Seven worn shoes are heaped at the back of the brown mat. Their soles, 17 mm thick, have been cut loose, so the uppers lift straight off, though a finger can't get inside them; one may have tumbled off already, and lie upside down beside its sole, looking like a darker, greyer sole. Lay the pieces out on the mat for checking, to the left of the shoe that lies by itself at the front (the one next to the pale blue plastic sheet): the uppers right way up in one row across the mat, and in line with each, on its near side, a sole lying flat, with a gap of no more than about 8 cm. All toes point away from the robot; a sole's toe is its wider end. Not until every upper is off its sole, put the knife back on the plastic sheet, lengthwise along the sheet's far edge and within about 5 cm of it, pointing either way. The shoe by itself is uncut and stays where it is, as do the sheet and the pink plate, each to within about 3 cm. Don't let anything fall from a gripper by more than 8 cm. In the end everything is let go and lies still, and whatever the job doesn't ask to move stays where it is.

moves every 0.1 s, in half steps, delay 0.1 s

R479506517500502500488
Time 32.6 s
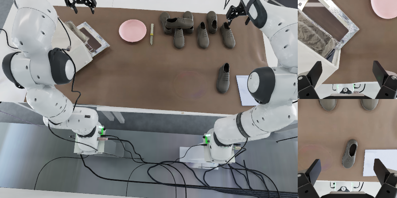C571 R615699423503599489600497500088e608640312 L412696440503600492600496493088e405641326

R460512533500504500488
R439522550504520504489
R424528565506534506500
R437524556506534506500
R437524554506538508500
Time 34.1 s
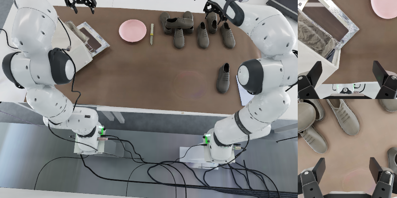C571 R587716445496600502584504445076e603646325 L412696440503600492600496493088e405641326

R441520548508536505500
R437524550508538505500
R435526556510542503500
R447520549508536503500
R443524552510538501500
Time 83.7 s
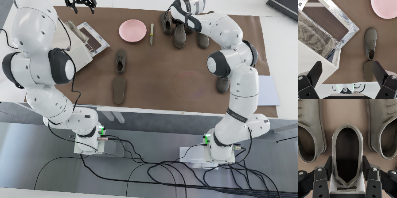C571 R552759475501600507600499499051e589678357 L412696440503600492600496493088e405641326

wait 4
R492496493500492502490
R485492487500484502490
R472490474500468502490
R462486462500454502490
R455488453500444502490
R454492445500440502490
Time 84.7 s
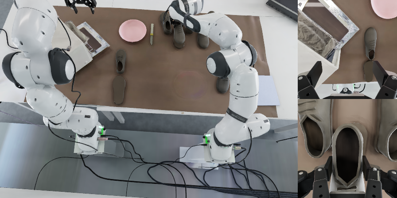C571 R546758473499600507599500516051e588677356 L412696440503600492600496493088e405641326

R456494441500438500490
R458496441500438500490
R462498440502438498490
R462498442504438498490
R464498440504438498490
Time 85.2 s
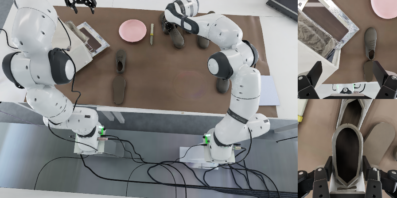C571 R536757465496600505587501550051e587673353 L412696440503600492600496493088e405641326

R464498440502436498490
R466498440502436498490
R466496442504436498490
R466498444504438500490
R466498444504438500490
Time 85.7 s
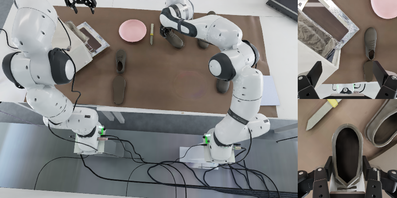C571 R526757457494600503563501578051e587670351 L412696440503600492600496493088e405641326

R468498444504438500490
R468496444504438500490
R468496444504436500490
R468496444504436498490
R468498444504436498490
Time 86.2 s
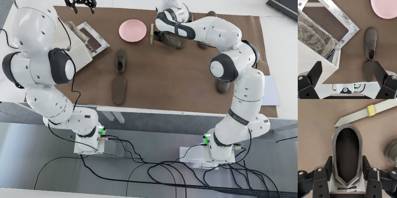C571 R517757449493600501531502595051e586668349 L412696440503600492600496493088e405641326

R468498444504438498490
R468498444502438498490
R468496444502438498490
R468496442502436498490
R468498442502436498490
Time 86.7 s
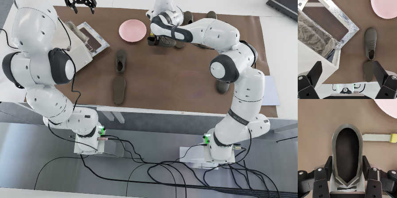C571 R507757441492600499495501600051e584667348 L412696440503600492600496493088e405641326

R468498442504436498490
R468500444504436498490
R468500444502436498490
R468502444502436496490
R466504446502436496490
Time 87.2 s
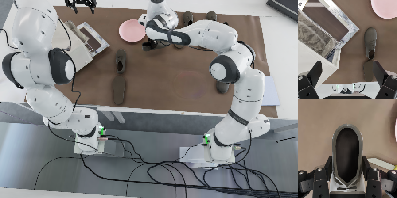C571 R499756433492600496459500591051e583667347 L412696440503600492600496493088e405641326

R460506446504438498490
R459508449502438498490
R459510451502436498490
R459510451502436498490
R455508455502436500490
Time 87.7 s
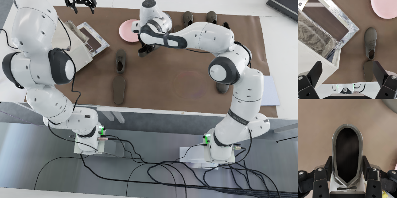C571 R490757424495600494429500571051e581668346 L412696440503600492600496493088e405641326

R453506455502436500490
R453504457502436500490
R451504459502436500490
R449504461502436500490
R449506461502436500490
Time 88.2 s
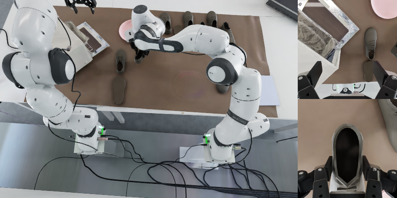C571 R482758415497600493409500540051e577669346 L412696440503600492600496493088e405641326

R447508461500438500490
R447520461500438500490
R447532461500438500490
R460546474500454500490
R475552486500470502490
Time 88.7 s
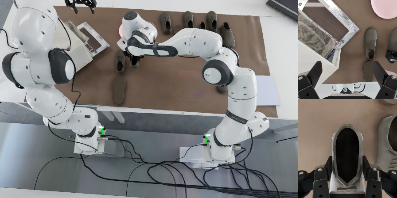C571 R473762407500600493400501507051e573673347 L412696440503600492600496493088e405641326

R486550497500482502490
R490542505502486504490
R492534505504488504490
R492526505504490504490
R494520502504490502490
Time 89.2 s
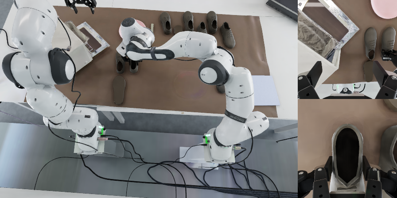C571 R472771406501600492400501503051e571677349 L412696440503600492600496493088e405641326

R496520502504490502490
R496520502504490502490
R494520502504490504490
R494518500504490504490
R496512500504490502490
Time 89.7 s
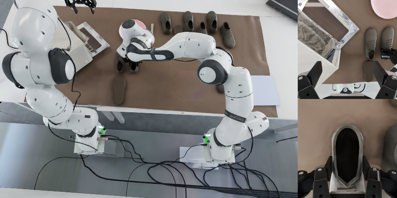C571 R472774407500600491400501503051e571679349 L412696440503600492600496493088e405641326

R498508498504490502490
R498506498504490502490
R498506498504490502490
R498506498504490502490
R498506498504490502490
R498504496504492502490
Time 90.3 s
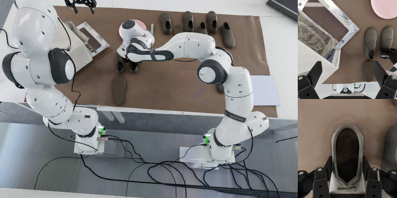C571 R472774407500600492400500501051e570679350 L412696440503600492600496493088e405641326

R498502494
R500500494
R501500492
R502498494
R502498494
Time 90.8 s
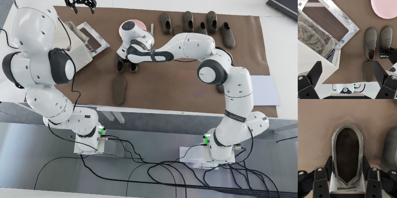C571 R471775407500600494400500498051e570679350 L412696440503600492600496493088e405641326

R504498496
R506498496
R506498498
R506498500
R506498500
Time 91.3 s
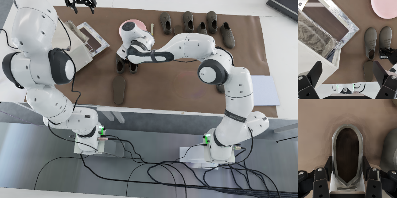C571 R471775406499600494400499498051e571678350 L412696440503600492600496493088e405641326

R504500500
hold
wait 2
R502498502498502498537
R502498502498502498537
R502498502498502498537
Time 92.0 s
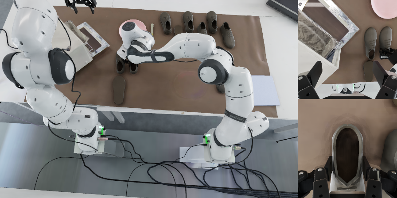C571 R471775406500600494400500498058e571678350 L412696440503600492600496493088e405641326

R500498502500502500530
R496490502500502500517
R494482500500502500505
R502444506500510500500
R509408511500518502500
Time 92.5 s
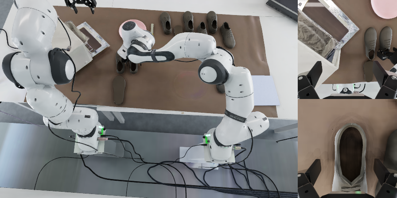C571 R473774407501600494400501500088e572677349 L412696440503600492600496493088e405641326

R521410521500532502500
R530426524498542502500
R538456528498550502500
R542482527496554504500
R544498527496556502500
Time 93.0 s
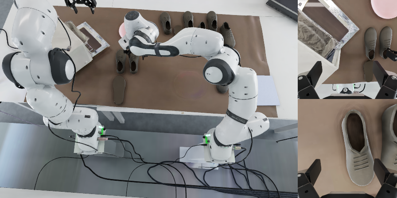C571 R479760413500600495403501526088e576671347 L412696440503600492600496493088e405641326

R544504527498556504500
R542502527500556504500
R540500528500556504500
R542498525500556504500
R542498527500554504500
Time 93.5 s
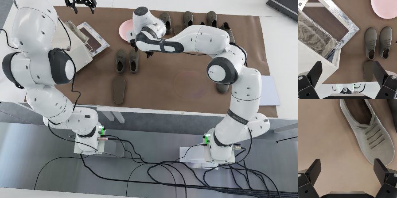C571 R488761420499600496419502559088e580669347 L412696440503600492600496493088e405641326

R542498527502554504500
R540498528502556504500
R540498528502556504500
R538498528500556504500
R538498528500556504500
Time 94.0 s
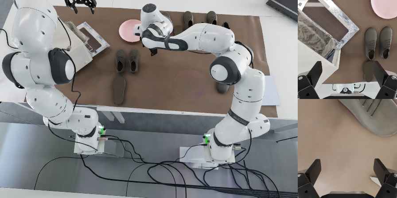C571 R498761426499600498446501584088e583666346 L412696440503600492600496493088e405641326

R538498530500556504500
R538498530502554506500
R536498530502554506500
R538496530502554506500
R538496528500556504500
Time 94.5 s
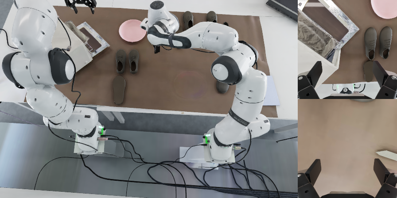C571 R508762433499600499479501598088e585665345 L412696440503600492600496493088e405641326

R536496530500556504500
R534496530500556504500
R534496532500554506500
R532496532502554506500
R532496534502554506500
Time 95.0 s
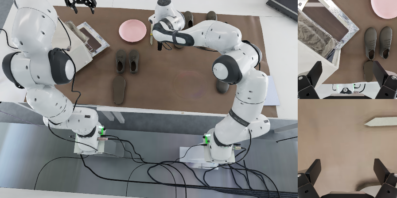C571 R518762440500600500516500599088e587664346 L412696440503600492600496493088e405641326

R532496534502556504500
R530496534500556504500
R528496534500556506500
R527494538500554506500
R525492541502554506500
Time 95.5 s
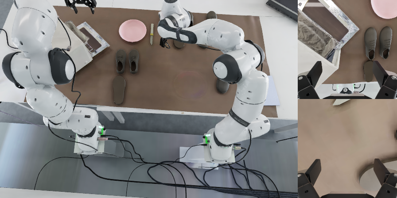C571 R528763445501600500551499586088e588664346 L412696440503600492600496493088e405641326

R525492544502554506500
R523494545502554506500
R523494545500554506500
R521496547500554506500
R521498547500554504500
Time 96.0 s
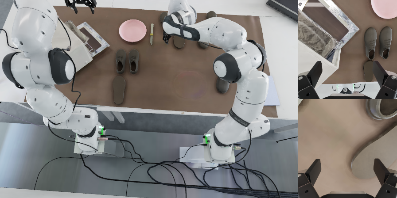C571 R538762451501600501578498562088e589664347 L412696440503600492600496493088e405641326

R519500549500554504500
R517504549498554504500
R515506551498554506500
R513510549498550506500
R509510548500544506500
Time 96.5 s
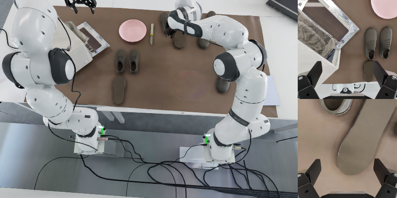C571 R548762457502600500595498530088e590666349 L412696440503600492600496493088e405641326

R503510542500538504500
R490506533500524504500
R486506529500518504500
R484506527500516504500
R486506527500516504500
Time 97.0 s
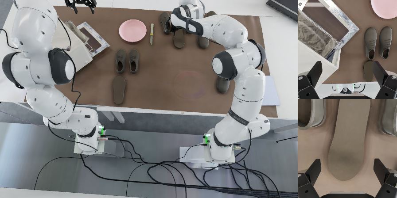C571 R552763461502600500599498512088e591668351 L412696440503600492600496493088e405641326

R486506527500516504500
R486508527500516506500
R486508527500516506500
R483506523500512504500
R479504521500506504500
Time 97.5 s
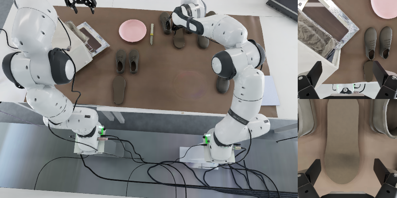C571 R555764463502600500600498501088e591670352 L412696440503600492600496493088e405641326

R475502520
R473502518
R473502516
R473502516
R477502516
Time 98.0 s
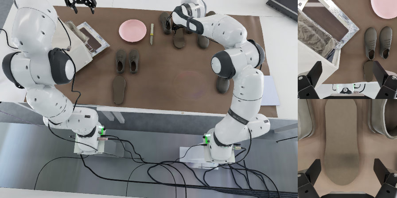C571 R554764464501600499600499499088e590671353 L412696440503600492600496493088e405641326

R485500515
R493498510
R498496506
R502496502
R504496498
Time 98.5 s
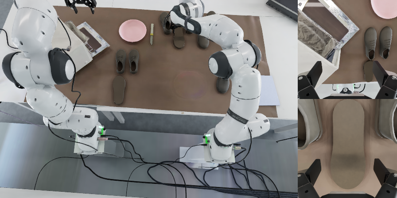C571 R551765466500600500600500499088e589673354 L412696440503600492600496493088e405641326

R502498496
R502498496
R502498496
R502498496
R502498496
R502498496
R502498496
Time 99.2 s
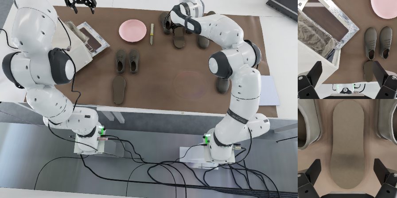C571 R551764466500600500600500500088e589673354 L412696440503600492600496493088e405641326

R502498496
R502518496
R502534496
R502546496
R502550500
R500548504
R500542506
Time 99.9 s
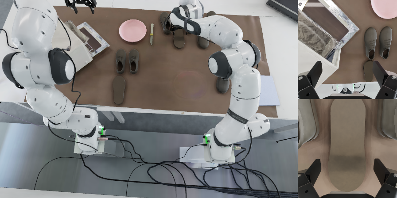C571 R552770464501600499600499500088e589674355 L412696440503600492600496493088e405641326

R499536508
R499532508
R499530508
R499530508
R500526506
